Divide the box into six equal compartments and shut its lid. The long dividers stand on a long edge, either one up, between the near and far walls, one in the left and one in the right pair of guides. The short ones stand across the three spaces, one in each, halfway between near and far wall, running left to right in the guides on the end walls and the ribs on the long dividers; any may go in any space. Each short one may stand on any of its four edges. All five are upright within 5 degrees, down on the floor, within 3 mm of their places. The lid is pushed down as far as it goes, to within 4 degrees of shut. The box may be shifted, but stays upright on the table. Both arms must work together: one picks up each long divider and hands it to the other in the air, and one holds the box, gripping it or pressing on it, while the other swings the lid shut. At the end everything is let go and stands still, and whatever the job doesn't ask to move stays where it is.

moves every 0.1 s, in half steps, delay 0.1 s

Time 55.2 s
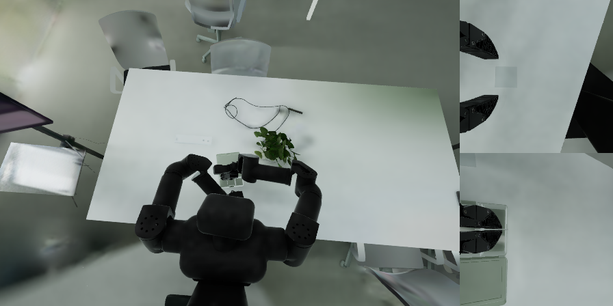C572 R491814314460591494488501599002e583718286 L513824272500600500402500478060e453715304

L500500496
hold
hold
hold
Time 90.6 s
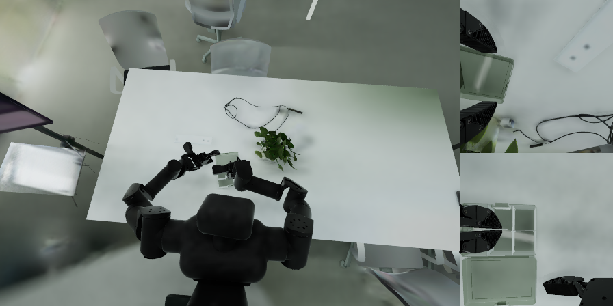C572 R502815316483598498488500599002e575736270 L481821350560571537561429536080e401734268

R496508500
R494508498
R492508498
R490508498
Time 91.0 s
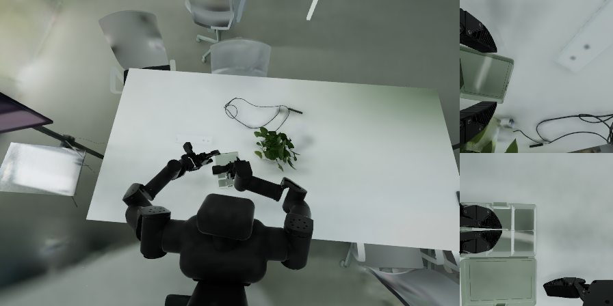C572 R501817316483598498488500599002e574737270 L481821350560571537561429536080e401734268

R490508498
R494504498
R496502498
R496502498
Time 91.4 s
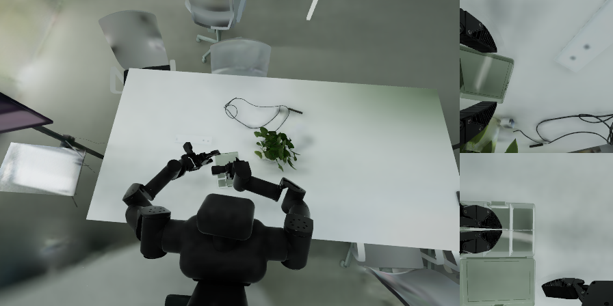C572 R500818316483598498489500599002e573737270 L481821350560571537561429536080e401734268

R496502498
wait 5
R500490500
R500480500
R502474502500502500500
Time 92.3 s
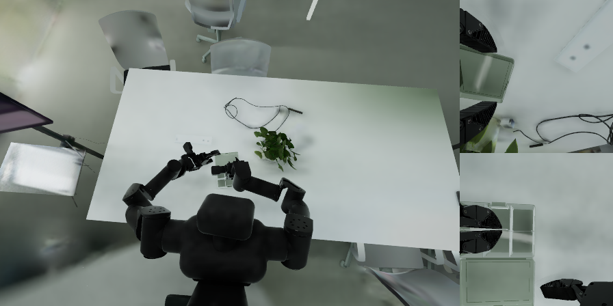C572 R499817315482598497489501599002e573737270 L481821350560571537561429536080e401734268

R508474504
R506486504
R504496504
hold
